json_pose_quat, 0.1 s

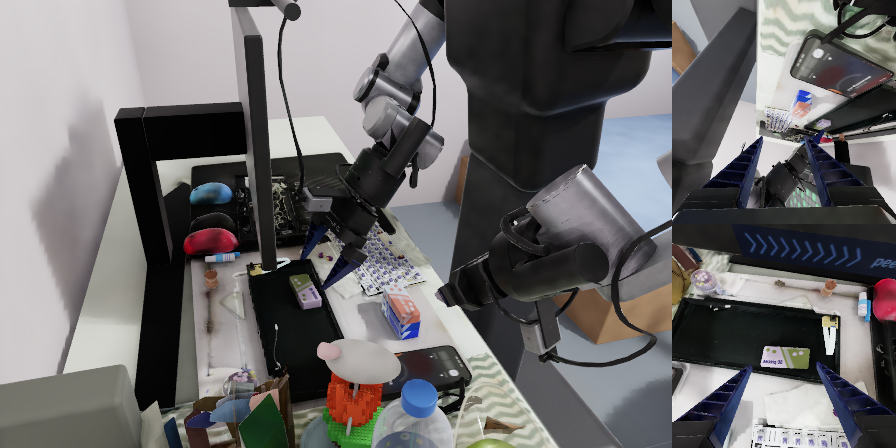R 355 30 56, 62 12 -77, 20 -98 1, 93. L 181 221 131, 5 -65 -76, 95 27 -17, 62. Camera 500 722 574, -22 -83 -51, -97 25 1
{"right": {"position": [0.355, 0.030, 0.056], "rotation": [0.030, -0.937, -0.096, -0.335], "gripper": 0.093}, "left": {"position": [0.181, 0.221, 0.131], "rotation": [0.224, 0.541, 0.765, -0.268], "gripper": 0.062}}

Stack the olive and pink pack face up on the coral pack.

{"right": {"position": [0.359, 0.028, 0.051], "rotation": [0.026, -0.938, -0.074, -0.337], "gripper": 0.094}, "left": {"gripper": 0.063}}
